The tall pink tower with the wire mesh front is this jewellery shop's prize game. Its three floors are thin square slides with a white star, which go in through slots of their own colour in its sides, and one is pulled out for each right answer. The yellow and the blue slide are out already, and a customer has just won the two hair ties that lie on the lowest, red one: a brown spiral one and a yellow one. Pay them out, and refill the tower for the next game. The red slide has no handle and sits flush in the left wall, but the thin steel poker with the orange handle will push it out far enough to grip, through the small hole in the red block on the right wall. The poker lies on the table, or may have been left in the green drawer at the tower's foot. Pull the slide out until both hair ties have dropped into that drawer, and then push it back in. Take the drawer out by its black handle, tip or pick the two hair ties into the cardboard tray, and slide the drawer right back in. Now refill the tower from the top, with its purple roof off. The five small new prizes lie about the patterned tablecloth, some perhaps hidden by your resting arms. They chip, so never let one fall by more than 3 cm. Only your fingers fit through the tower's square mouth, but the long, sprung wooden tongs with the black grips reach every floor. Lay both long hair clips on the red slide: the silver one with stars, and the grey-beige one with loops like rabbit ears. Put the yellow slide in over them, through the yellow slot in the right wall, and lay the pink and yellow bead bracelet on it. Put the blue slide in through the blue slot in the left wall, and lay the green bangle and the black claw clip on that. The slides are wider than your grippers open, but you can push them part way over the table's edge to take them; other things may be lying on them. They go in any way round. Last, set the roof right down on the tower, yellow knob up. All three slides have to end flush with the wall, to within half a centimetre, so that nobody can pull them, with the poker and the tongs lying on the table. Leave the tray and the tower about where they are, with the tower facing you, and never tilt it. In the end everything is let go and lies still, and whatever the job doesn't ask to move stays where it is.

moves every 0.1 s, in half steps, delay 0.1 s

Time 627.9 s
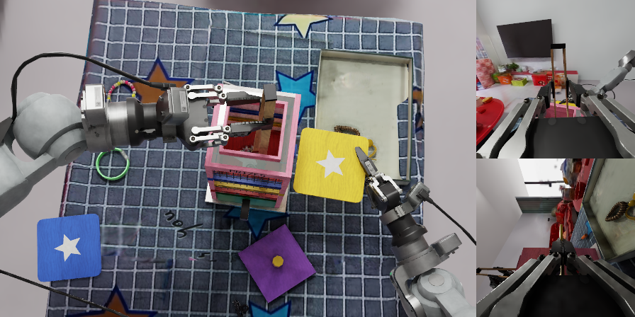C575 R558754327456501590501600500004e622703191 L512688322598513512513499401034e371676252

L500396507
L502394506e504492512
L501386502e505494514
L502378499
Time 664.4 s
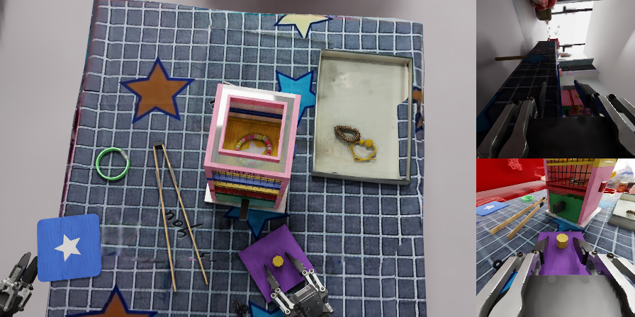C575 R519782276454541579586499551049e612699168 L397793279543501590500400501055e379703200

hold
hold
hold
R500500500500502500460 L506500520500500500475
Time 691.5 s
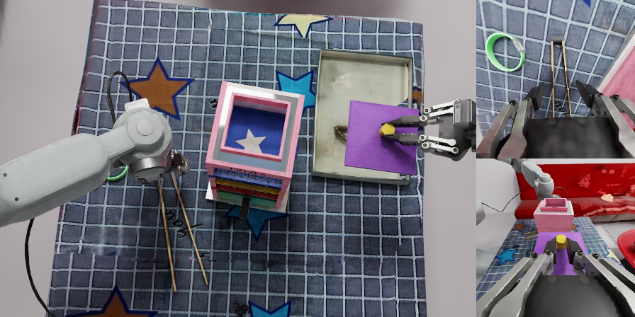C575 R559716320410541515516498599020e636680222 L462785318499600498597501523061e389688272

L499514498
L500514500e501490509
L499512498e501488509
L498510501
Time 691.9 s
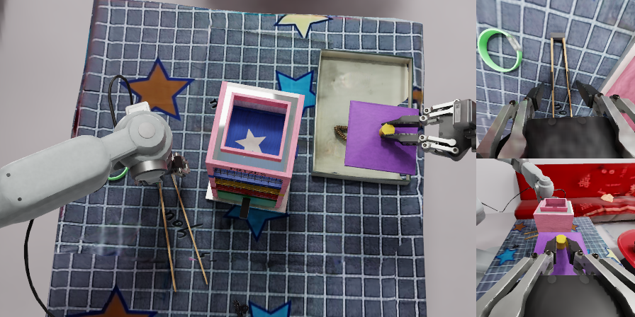C575 R559716320410541515516498599020e636680222 L462788318499600498597501523061e389688273

L501512502
L501510502
L500508500
hold
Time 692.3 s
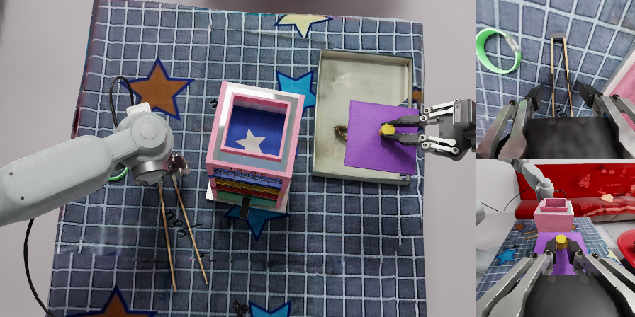C575 R559716320410541515516498599020e636680222 L462789318499600498597501523061e390687274

hold
hold
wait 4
L500500500500498500460
L500498500500498500460
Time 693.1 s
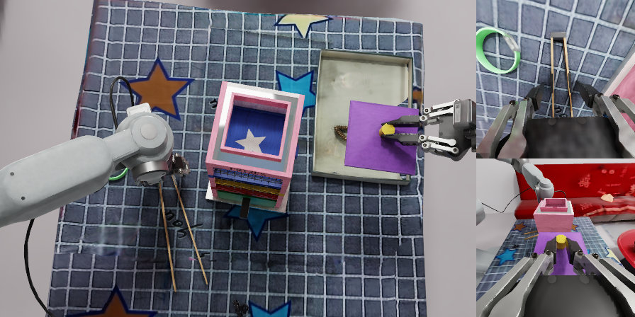C575 R559716320410541515516498599020e636680222 L462790318499600498597501524056e390688274

L500498500500500500460
L500500500500500500468
L500500500500500500477
L499500498500500500478
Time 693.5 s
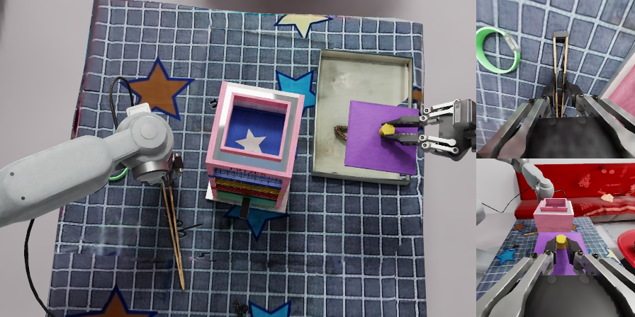C575 R559716320410541515516498599020e636680222 L463790318499600498597501524023e389687273

L500500500500500500478
L500500500
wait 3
L497464499502500499490
L497430499503500498490
L496408508518502490490
L496404508527504483490
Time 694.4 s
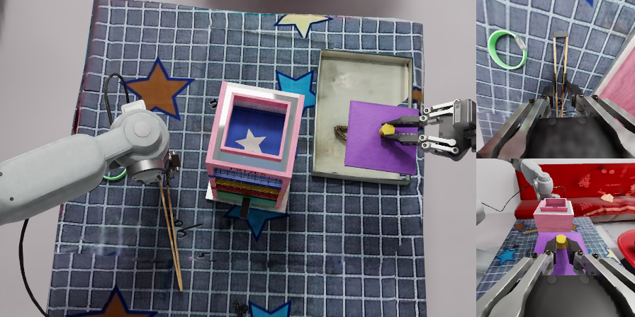C575 R559716320410541515516498599020e636680222 L462781318501600500597499524023e386684271

L492412498531502481490
L493418500532502480490
L489426495533500482490
L485430496533496484490
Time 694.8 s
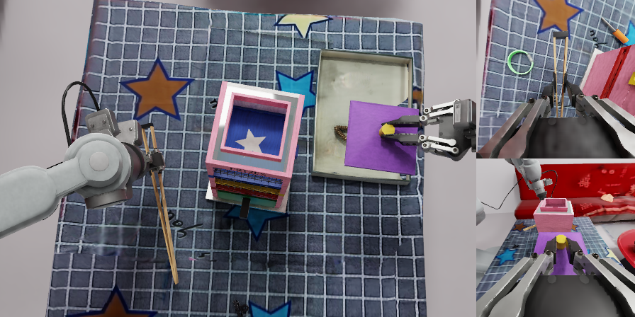C575 R559716320410541515516498599020e636680222 L459765320514596524596481521023e373675257

L485438496530490487490
L481446501531484488490
L480456502529480492490
L479466498525476495490
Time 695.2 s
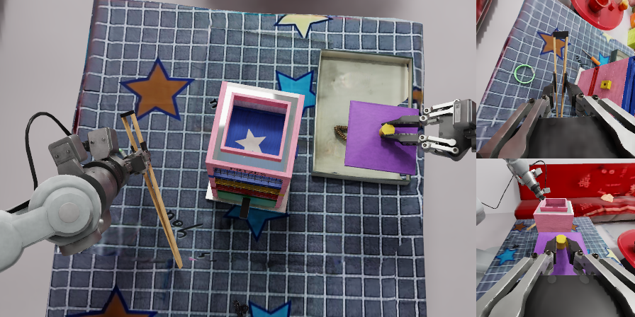C575 R559716320410541515516498599020e636680222 L454751322518584550590466525023e365668242

L481470501525478495490
L480474499527478496490
L480476502530482498490
L483476500530488498490
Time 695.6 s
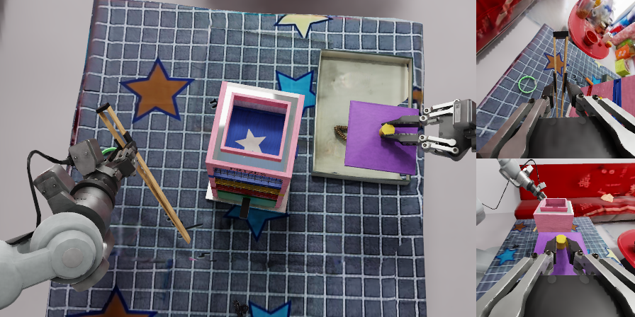C575 R559716320410541515516498599020e636680222 L450745324511572569585458531023e364667237

L482478498532494500490
L482476498534498503490
L483480497532502504490e496508473
L484482499532506507490e497508471
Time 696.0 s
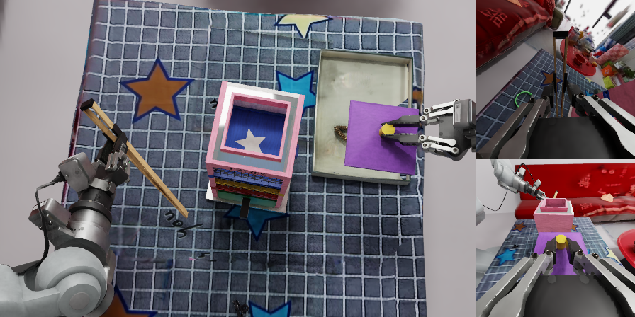C575 R559716320410541515516498599020e636680222 L447738325508551586585451521023e364668235

L478482500533506509490
L478482500531508510490
L477482502531510513490
L471480503531508513490
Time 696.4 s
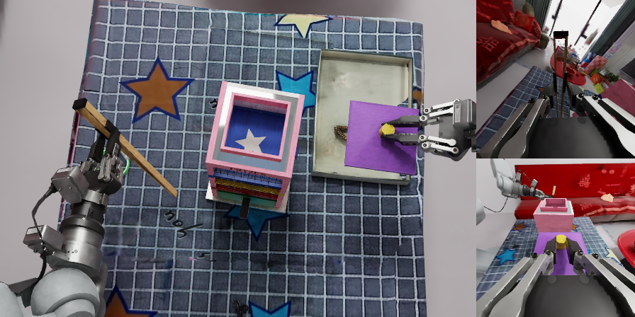C575 R559716320410541515516498599020e636680222 L445731326513525596589454500023e363670226

L462480505529508517490
L457478505526508521490
L452474509524508527490
L451474507519508531490
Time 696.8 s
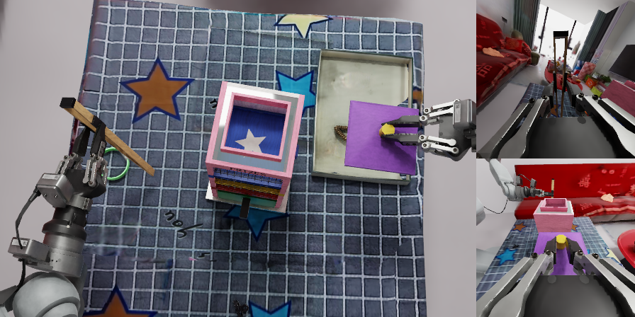C575 R559716320410541515516498599020e636680222 L439726327518509598593466486023e363671216

L451472510516508533490
L450474508512508535490
L467486506506504523490
L490498502500500507490
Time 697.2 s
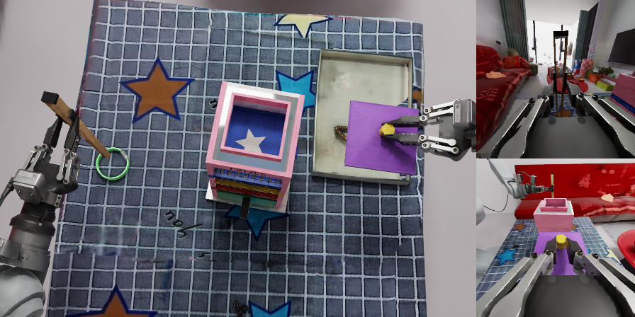C575 R559716320410541515516498599020e636680222 L429720329523503597597491478023e362663213

hold
hold
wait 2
L498498501502500499514
L498498501502500499509
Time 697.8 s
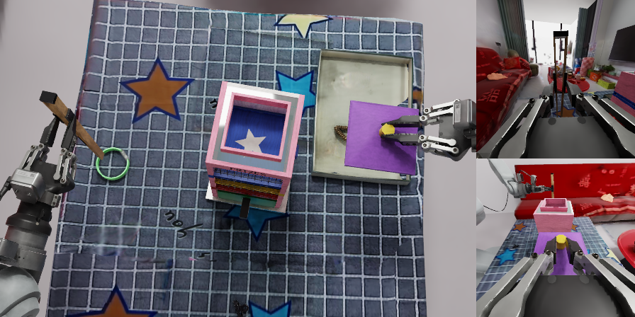C575 R559716320410541515516498599020e636680222 L429720329523503597597491478024e362662212

L498500501500500500506
hold
hold
hold
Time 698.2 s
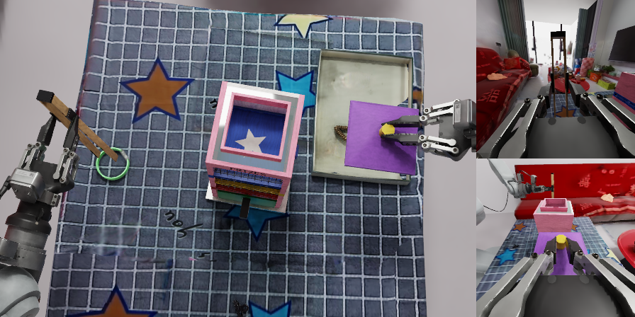C575 R559716320410541515516498599020e636680222 L429720329523503597597491478032e362664211

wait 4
L493522500502502506500
L484538501504504512500
L478540503502502510500e517556444
L488532504502500506500e522564436
L487526502
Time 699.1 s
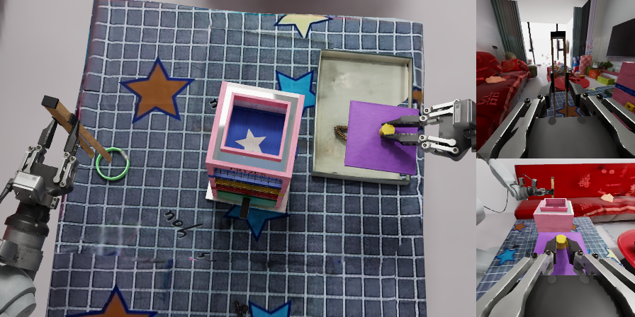C575 R559716320410541515516498599020e636680222 L428726329525503597597497475032e364670205

L492522503501500502500
L495520503e523546460
L496518501501500502500e528552449
L490512502
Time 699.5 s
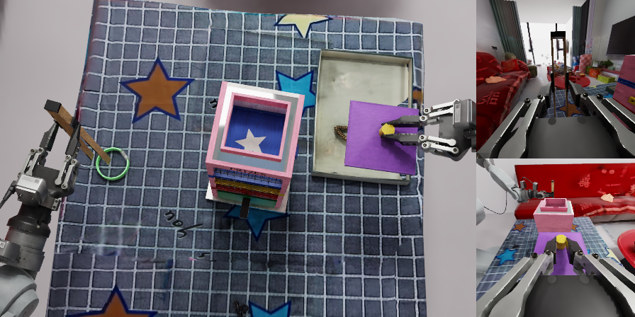C575 R559716320410541515516498599020e636680222 L427730330526502597597498474032e367678198

L494512502
L500514500e524536468
L502518499e531544461
L494508502
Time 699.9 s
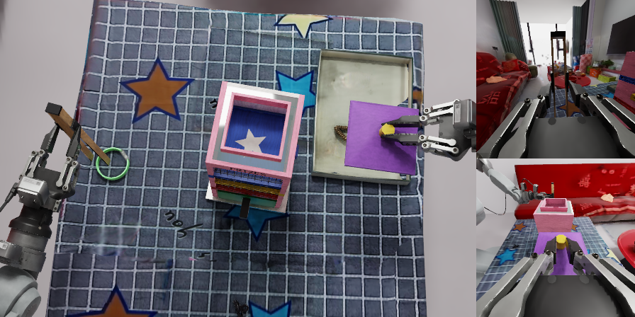C575 R559716320410541515516498599020e636680222 L426734329525502597597498475032e372685192

L497502502
Le509510492
Le508510490
hold
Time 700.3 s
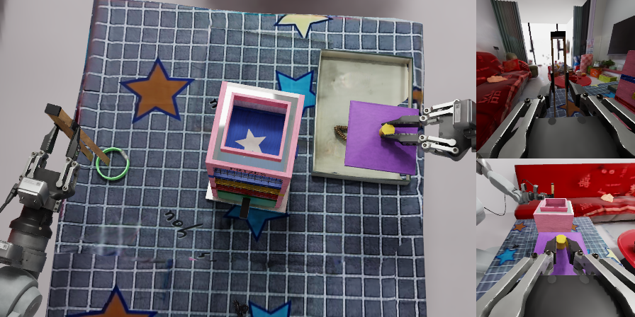C575 R559716320410541515516498599020e636680222 L426734330525502597597499475032e374688189

hold
hold
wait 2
L500502500501500502468
L498500501501500502468
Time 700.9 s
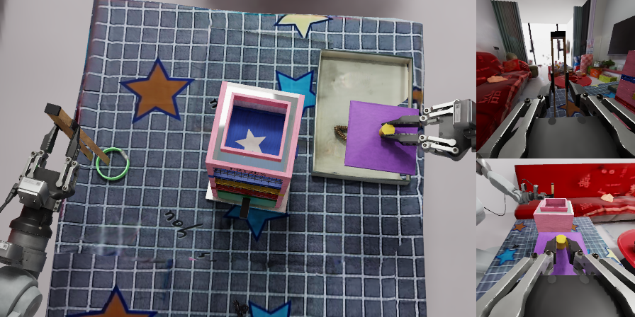C575 R559716320410541515516498599020e636680222 L426734330525502597597499475028e374688189

L498500501500500500477
L498500501500500500477
L500500500500500500477
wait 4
L501466502
L501432502
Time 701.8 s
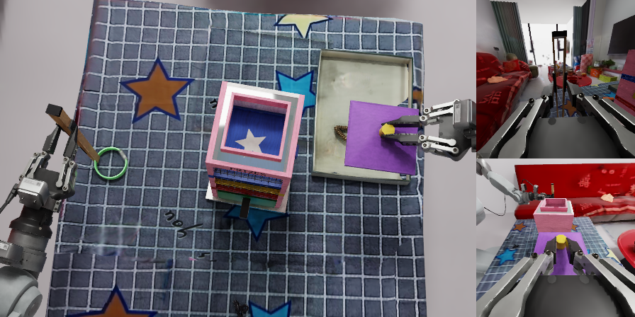C575 R559716320410541515516498599020e636680222 L425733330524502597597499476024e374687188

L523404508507506495490e497478485
L542398515512510489490e509508484
L549394522516512484490
L558394528517516483490
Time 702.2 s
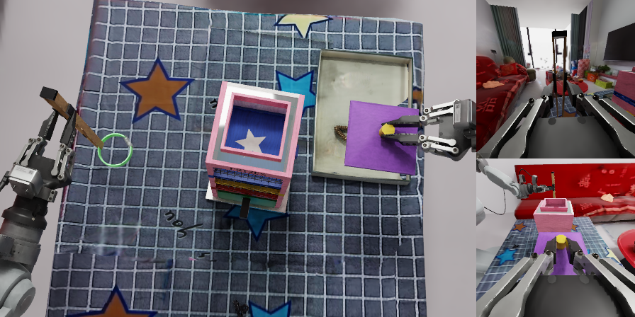C575 R559716320410541515516498599020e636680222 L432714333530495595595494470024e373686188

L564396529519516485490e513546522
L565396528517516486490e518556522
L562394525514514485490
L562392523515512490490
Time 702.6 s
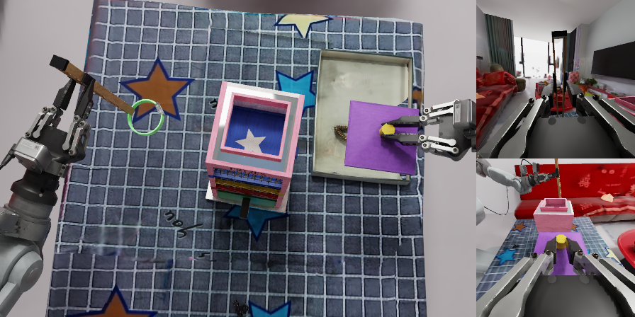C575 R559716320410541515516498599020e636680222 L444694339539482590590488459024e374692194

L564394519511512495490
L563392517509512496490
L562388513509512499490
L563390510506512501490
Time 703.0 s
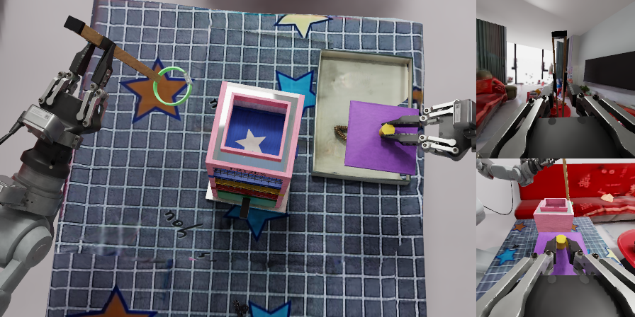C575 R559716320410541515516498599020e636680222 L455677342544476586587488452024e373695203

L568392506503514505490
L573394500505516507490
L571416490504518509490
L568442482502520513490
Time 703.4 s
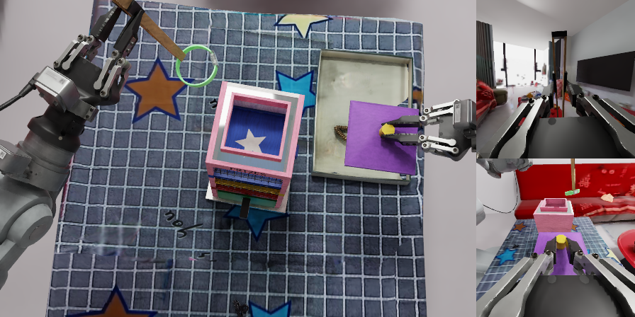C575 R559716320410541515516498599020e636680222 L468658344554478581582491444024e371694216

L562458481499520513490
L561472475499520513490e497492538
L565486467497522514490e499492537
L557492470496520512490
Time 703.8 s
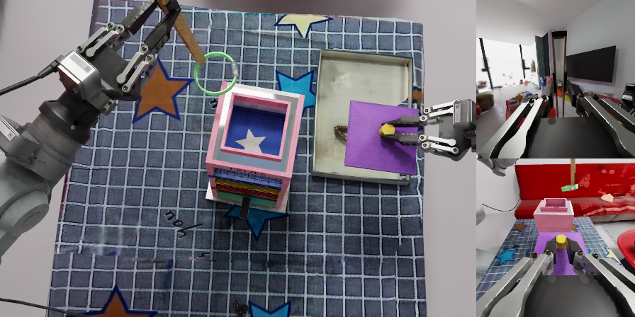C575 R559716320410541515516498599020e636680222 L483652339568487572572498431024e370691226

L559486473494518512490
L561484475492516510490
L556478476495514506490
L545482481495512503490
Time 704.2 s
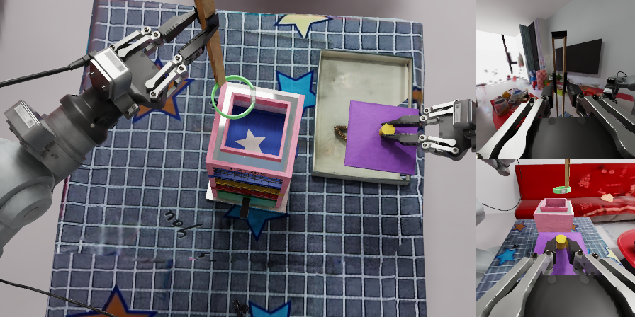C575 R559716320410541515516498599020e636680222 L493651335576495565565499424024e371691234

L526486489498508501490
L520498494498504501490
L520510494497504502490
L521510492497504502490
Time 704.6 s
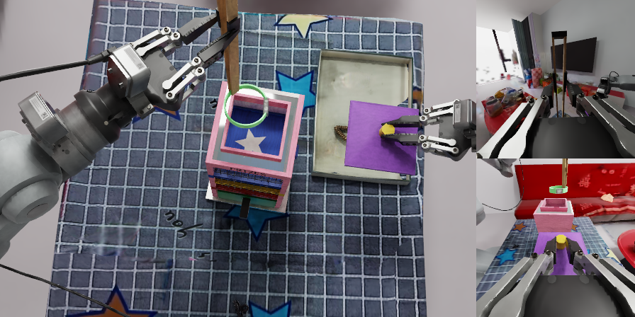C575 R559716320410541515516498599020e636680222 L499651333579499561561498421024e374693240

L517506493498504501490
L515504494498504501490e497488509
L515506494e495484511
L512506496498502501490
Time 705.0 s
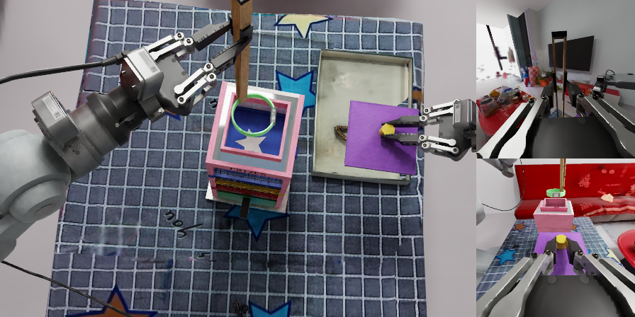C575 R559716320410541515516498599020e636680222 L502652332581501559559497419024e374693242

L513506494
L509502496498502501490
L505500497
L502496499e497490502
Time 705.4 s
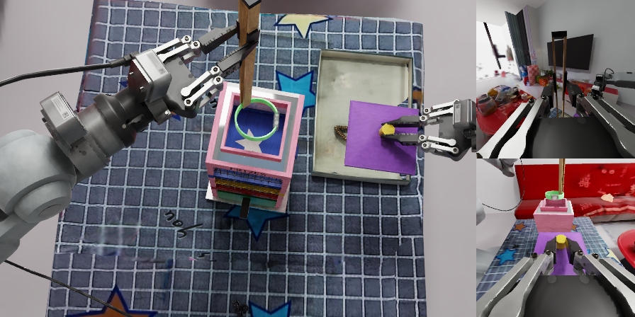C575 R559716320410541515516498599020e636680222 L504653332581502558558497419024e374692243

hold
hold
hold
hold
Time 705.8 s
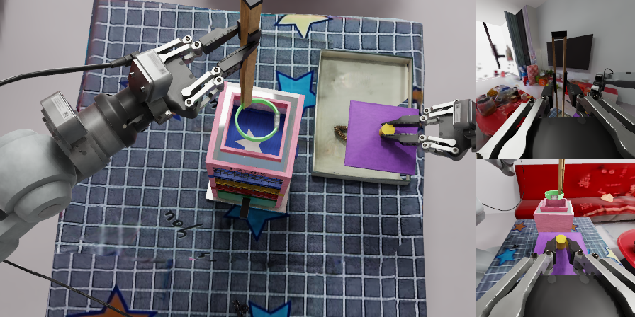C575 R559716320410541515516498599020e636680222 L504653331582502558558497418024e374691243

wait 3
L500530500
L500560500
L502558499
L501558497
L501566497
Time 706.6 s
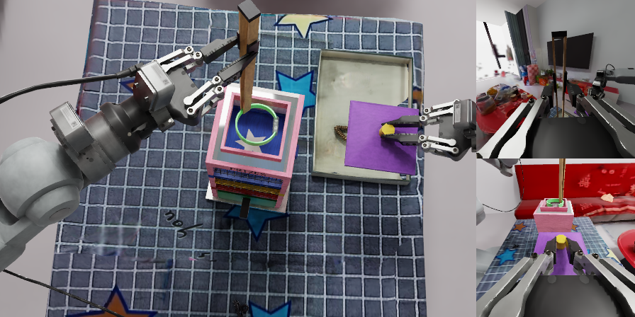C575 R559716320410541515516498599020e636680222 L504662332581501558558498419024e373692239

L502560499
L508554490
L512548482
L514552478
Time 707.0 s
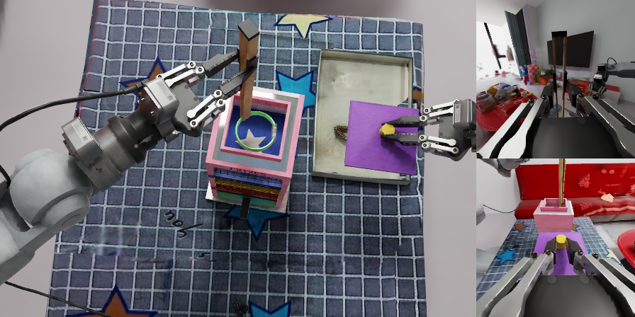C575 R559716320410541515516498599020e636680222 L505673330581502558558498419024e373693235

L513540481
L511532485
L510526486
L508520490
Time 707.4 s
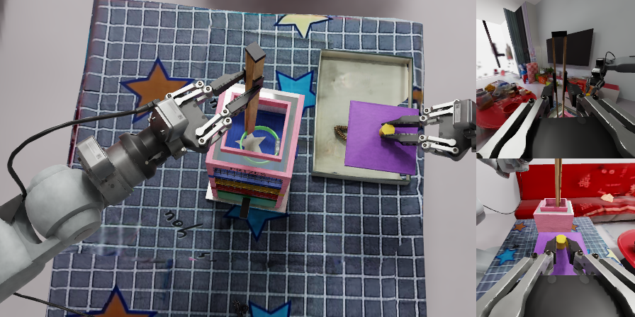C575 R559716320410541515516498599020e636680222 L506679328581502558558497419024e373695233

L506518491
L505514494
L504512495
L502512496
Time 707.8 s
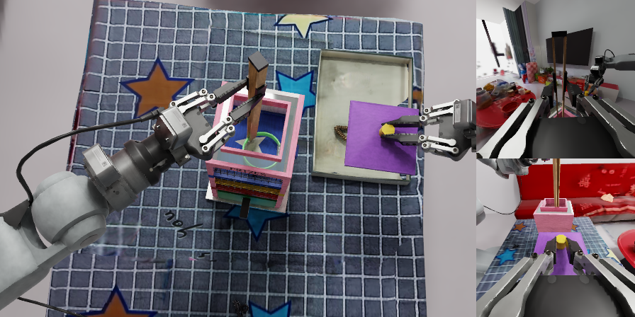C575 R559716320410541515516498599020e636680222 L507683327582502558558497419024e373695232

L502516499
L502514499
L503508498
L502502496
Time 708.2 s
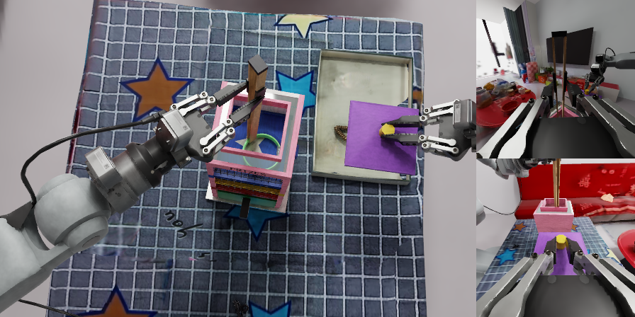C575 R559716320410541515516498599020e636680222 L507685327581502558558497419024e373696231

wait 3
L502500499500500500514
L502500499500500500508
L502500499500500500505
hold
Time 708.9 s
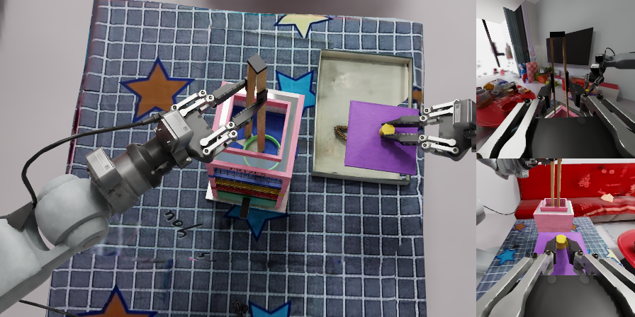C575 R559716320410541515516498599020e636680222 L507685327581502558558497419033e373696231

hold
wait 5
L500472500
L500444500
L500406500
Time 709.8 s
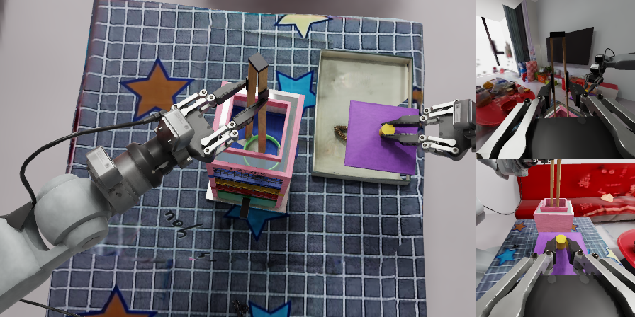C575 R559716320410541515516498599020e636680222 L508680326581503558558496419033e374696233

L500392500
L499378498
L499374498
L490390485508510490500
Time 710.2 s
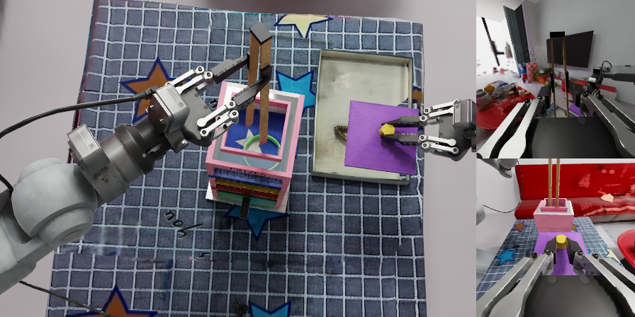C575 R559716320410541515516498599020e636680222 L508660326581504558558495419033e373693238

L482412471510518479500
L469462470506520477500
L467490467505524475500
L466514458503522476500e486496434
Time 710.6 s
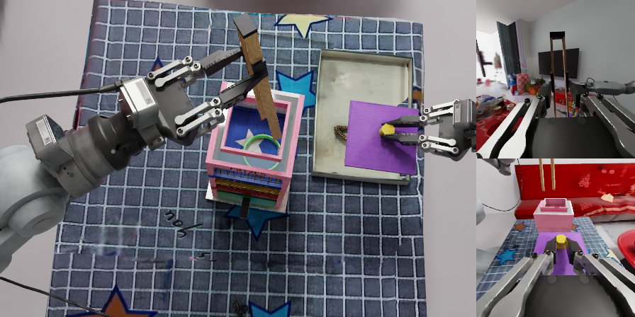C575 R559716320410541515516498599020e636680222 L505647319589487545544493411033e371690235

L467522450501520477500e490496434
L477522460499514484500
L483528461499508491500
L484530445502508492500
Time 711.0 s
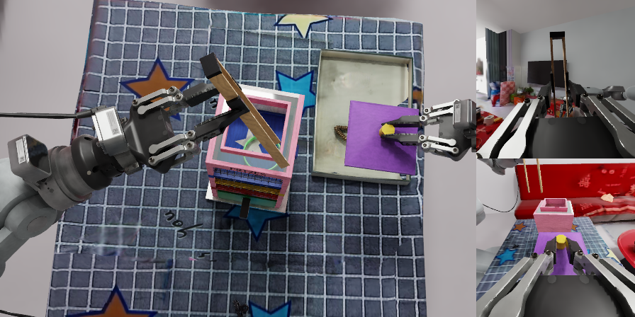C575 R559716320410541515516498599020e636680222 L499651308591473532530489405033e368688222

L487536436500510493500
L491528460498506497500
L497534463498506501500
L497542451499508503500
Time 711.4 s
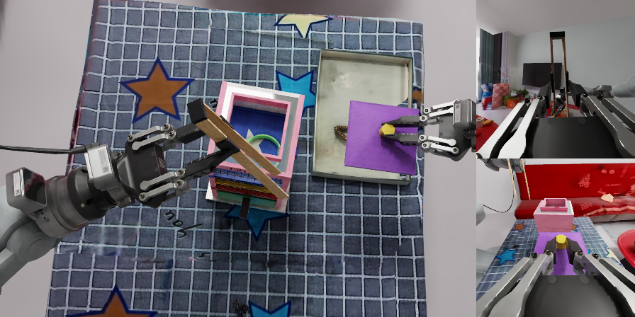C575 R559716320410541515516498599020e636680222 L498657298591470527524488404033e366682214

L498550445497510502500
L499536464497508502500e498488477
L501540470496508505500e500494486
L502550464497510507500
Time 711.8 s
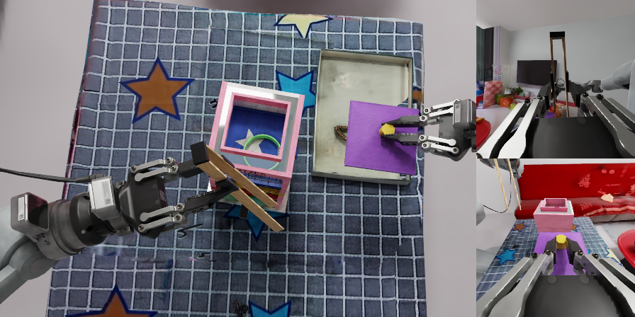C575 R559716320410541515516498599020e636680222 L498666289594472521518487403033e365678210

L504560461494512509500
L503544476495508506500
L506546477496510508500
L508556470495512511500
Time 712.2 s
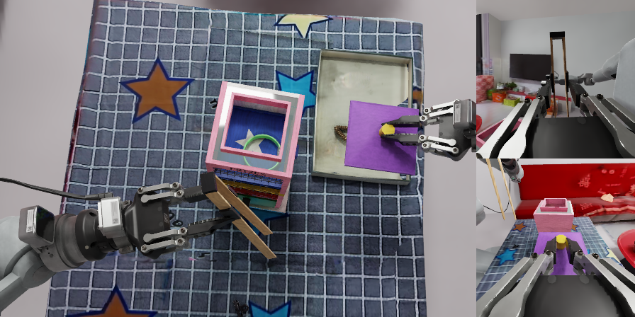C575 R559716320410541515516498599020e636680222 L499676282597478514511485402033e365677209

L510564469495514511500
L505544479497510507500
L504542481498506508500
L507554468500510510500
